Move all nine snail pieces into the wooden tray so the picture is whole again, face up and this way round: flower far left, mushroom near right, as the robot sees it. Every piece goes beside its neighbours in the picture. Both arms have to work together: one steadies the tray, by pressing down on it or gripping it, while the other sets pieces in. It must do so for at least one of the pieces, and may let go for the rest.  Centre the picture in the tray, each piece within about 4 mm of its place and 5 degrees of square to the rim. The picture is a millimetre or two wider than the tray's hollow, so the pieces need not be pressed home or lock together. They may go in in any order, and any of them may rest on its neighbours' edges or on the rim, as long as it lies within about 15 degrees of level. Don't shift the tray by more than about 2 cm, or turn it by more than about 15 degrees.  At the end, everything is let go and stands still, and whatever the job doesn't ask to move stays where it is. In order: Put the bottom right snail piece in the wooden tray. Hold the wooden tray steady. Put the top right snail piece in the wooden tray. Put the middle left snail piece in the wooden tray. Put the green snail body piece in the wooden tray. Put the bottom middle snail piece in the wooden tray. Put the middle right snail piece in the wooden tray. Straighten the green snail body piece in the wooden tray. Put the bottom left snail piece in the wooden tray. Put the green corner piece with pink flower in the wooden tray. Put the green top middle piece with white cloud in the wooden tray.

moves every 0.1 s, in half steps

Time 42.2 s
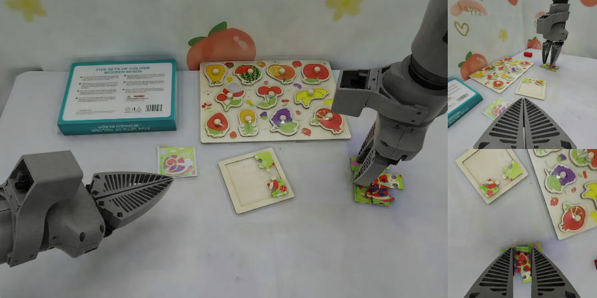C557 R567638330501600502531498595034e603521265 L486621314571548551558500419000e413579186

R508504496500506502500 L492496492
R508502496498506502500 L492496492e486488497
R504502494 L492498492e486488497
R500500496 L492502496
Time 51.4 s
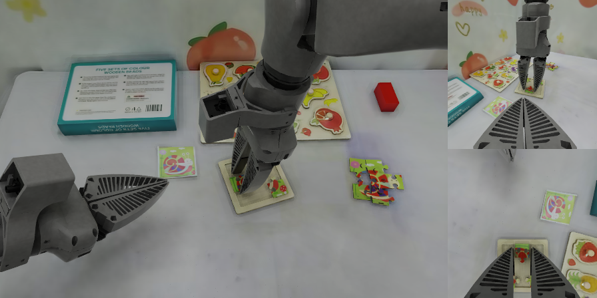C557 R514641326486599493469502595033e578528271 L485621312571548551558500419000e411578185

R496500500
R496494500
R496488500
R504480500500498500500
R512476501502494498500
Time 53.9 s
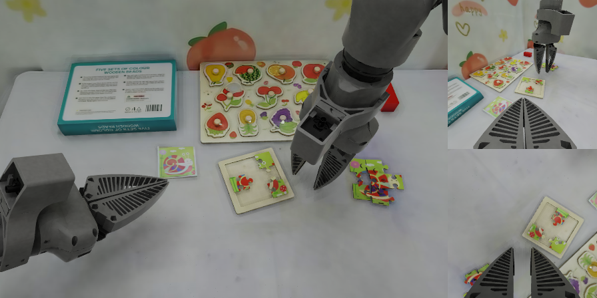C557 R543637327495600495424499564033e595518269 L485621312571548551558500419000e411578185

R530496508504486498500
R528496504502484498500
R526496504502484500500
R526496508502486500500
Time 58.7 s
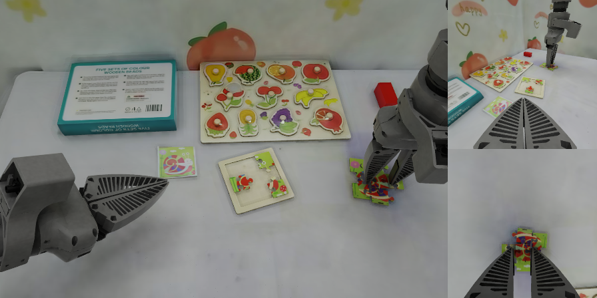C557 R575643329504600500400504506033e601521266 L485621312571548551558500419000e411578185

R498504502
R498502502500498500490
R498502502500498500490
R498504500500500500494
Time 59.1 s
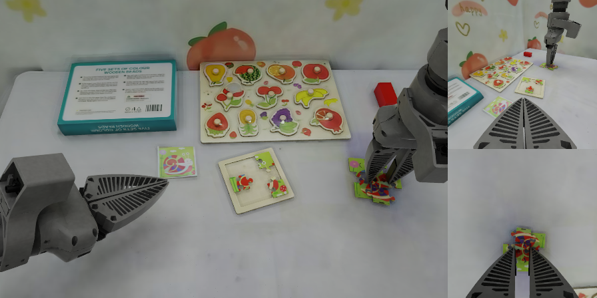C557 R575643330504600500400504506026e601521267 L485621312571548551558500419000e411578185

hold
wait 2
R498498498
R498496498
R498488498
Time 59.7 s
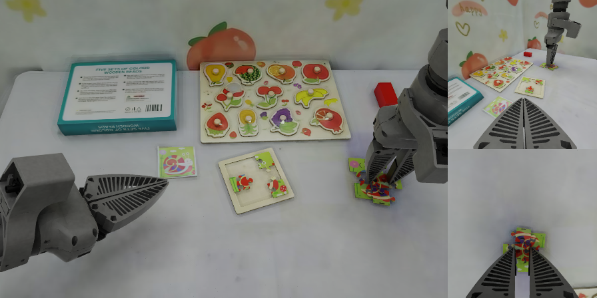C557 R575643329504600500400504506026e601521266 L485621312571548551558500419000e411578185

R498482500
R498474500
R498470498
R500476498
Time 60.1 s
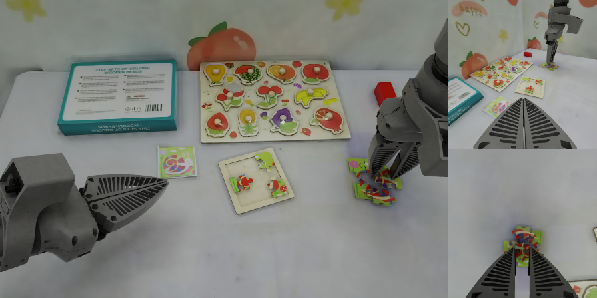C557 R575638330504600500400504506026e602518266 L485621312571548551558500419000e411578185

R500488498
R500496496
R498498496
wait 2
R470500504500494500500e484504507
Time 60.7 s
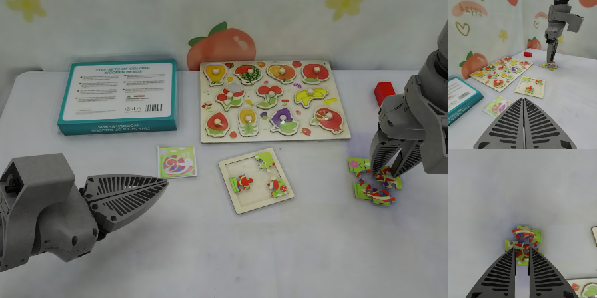C557 R574637330504600500400504505026e600518267 L485621312571548551558500419000e411578185

R393502518504478504500e445514521
R300506524507460510500e400526530
R245512503507450516500e374534527
R249516473503452516500e379536515
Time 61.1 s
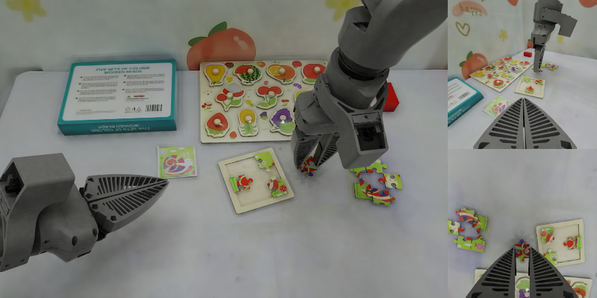C557 R536637333495600505402496479026e585522271 L485621312571548551558500419000e411578185

R324514466501468512500e414528505
R419508477500486506500e462514500
R480504495
R496502500
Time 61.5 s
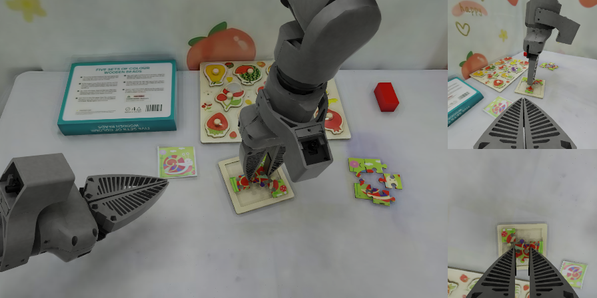C557 R520639329491599504405492470026e576525271 L485621312571548551558500419000e411578185

R496500502
R496500502
R496500502
R496500502
R496498502
R496498502
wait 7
R498504500
R498506500
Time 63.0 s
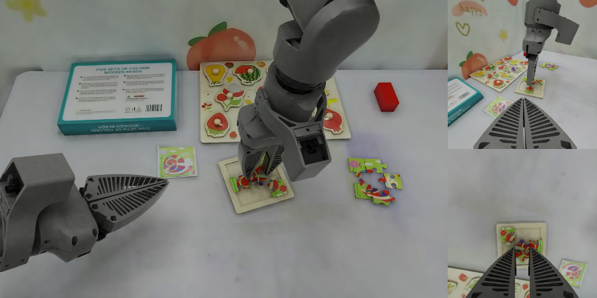C557 R520639329490599504405492470026e575525271 L485621312571548551558500419000e411578185

R498508498
R500508498
R500506500
R500504502
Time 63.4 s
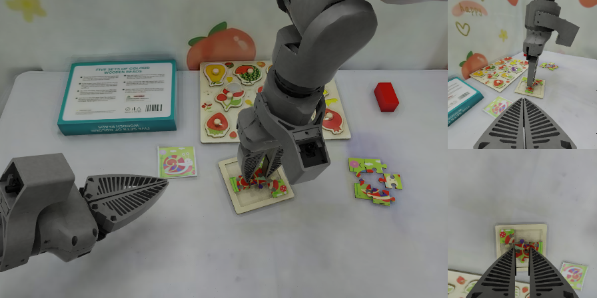C557 R520640329490599504405492469026e575526271 L485621312571548551558500419000e411578185

R500504504
hold
hold
hold
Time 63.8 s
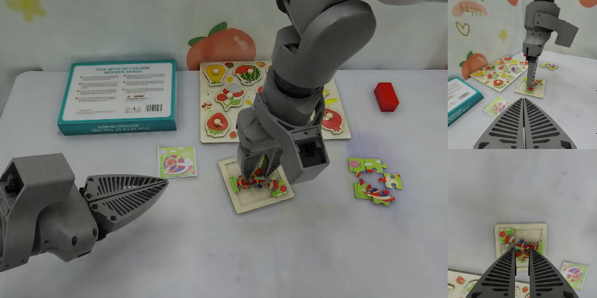C557 R519640329490599504405492470026e575526271 L485621312571548551558500419000e411578185

hold
R500500500500498498509
R500500500500498500509
R500500498500500500507
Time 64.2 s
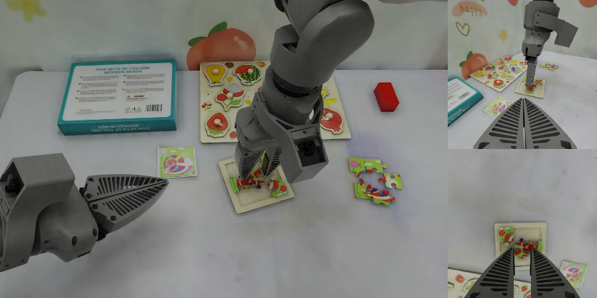C557 R519640329490599504405492469032e574526271 L485621312571548551558500419000e411578185

R504500498
hold
hold
R500494500
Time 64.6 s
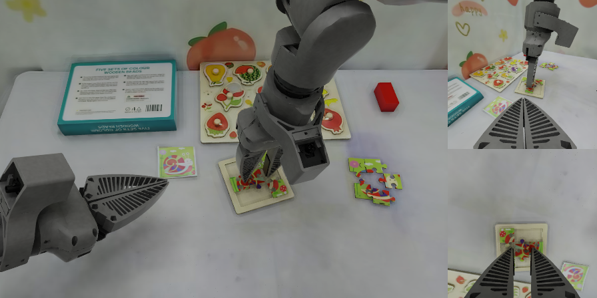C557 R520640329490599504405492469033e575526271 L485621312571548551558500419000e411578185

R500488500
R504484500500504500500
R506482498498508500500
R516484499498516500500
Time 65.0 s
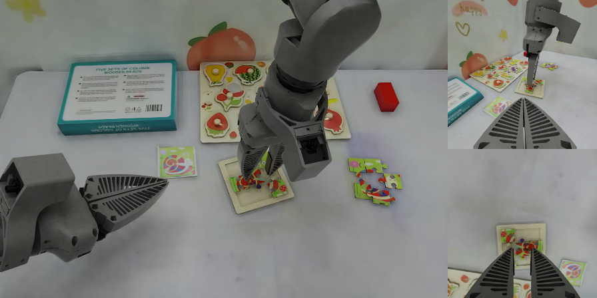C557 R520638328491599503404492473033e577524271 L485621312571548551558500419000e411578185

R524488499498524500500
R532492500498530500500
R534496498498532500500
R530498498498526498500
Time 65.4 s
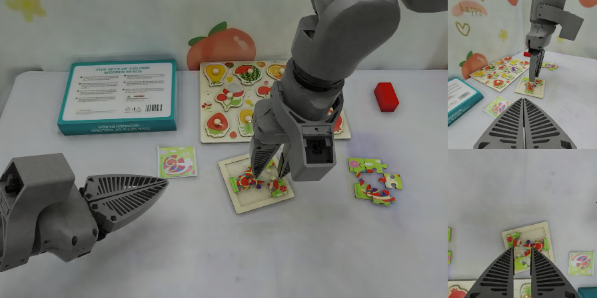C557 R526636328491600503401492493033e584521271 L485621312571548551558500419000e411578185

R528498500498526498500
R528498498498530500500
R528498498498526500500
R530498498498526500500
